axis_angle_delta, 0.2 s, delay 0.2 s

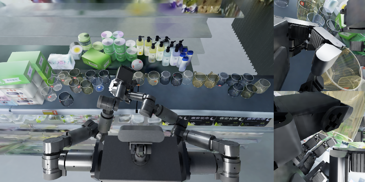R 523 111 120, 94 -30 -17, -32 -94 -13, 79, tips -60 -48 147, -87 -146 147, -55 -152 142, -6 -90 64. L 527 117 146, 8 25 -96, 95 27 14, 75, tips -57 72 136, -79 166 130, -48 173 130, -11 105 33. Camera -160 7 1013, 57 2 -82, 2 -100 -1

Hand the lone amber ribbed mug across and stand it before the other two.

right position: 0.0 0.0 0.0; gripper: 2.7; thumb: 0.0 0.0 0.0; index: 0.0 0.0 0.0; ring: 0.0 0.0 0.0
left position: 0.0 0.0 0.1; rotation: 0.76 -0.64 -0.08 0.2; gripper: 10.6; thumb: -0.2 -1.3 0.7; index: -0.2 0.4 0.0; middle: -1.5 2.7 -0.3; ring: 0.0 0.0 0.0
